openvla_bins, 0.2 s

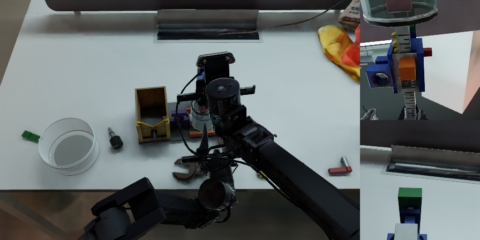R 70 -104 765, -12 -64 76, 99 -10 7, 14. L 80 19 801, -13 -91 39, -99 10 -10, 27. Camera 852, 0 -51 -86

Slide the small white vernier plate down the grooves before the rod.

128 129 130 128 128 128 0 129 128 127 129 129 128 80
